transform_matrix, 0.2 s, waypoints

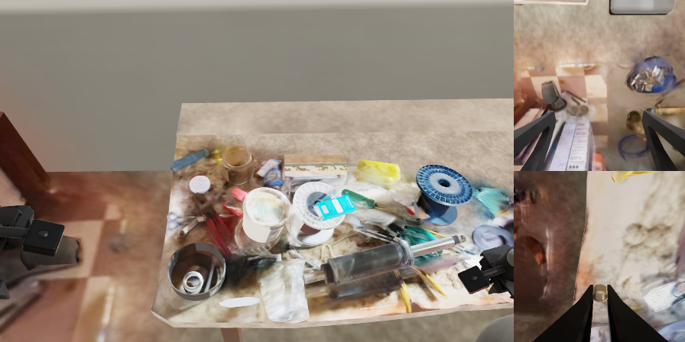R 358 -469 28, -2 1 -100, 96 26 -1, 14. L 285 422 298, -1 1 -100, -100 0 1, 89. Camera 23 30 854, 63 2 -78, 0 -100 -2
right matrix: -0.263 0.965 -0.017 0.358 0.965 0.263 0.005 -0.469 0.010 -0.015 -1.000 0.028; gripper: 0.014
left matrix: 0.002 -1.000 -0.007 0.285 -1.000 -0.002 0.008 0.422 -0.008 0.007 -1.000 0.298; gripper: 0.089

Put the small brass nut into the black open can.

right matrix: -0.254 0.967 -0.002 0.365 0.967 0.254 -0.005 -0.463 -0.004 -0.003 -1.000 0.085; gripper: 0.000
left matrix: 0.005 -1.000 0.000 0.285 -1.000 -0.005 0.004 0.422 -0.004 0.000 -1.000 0.298
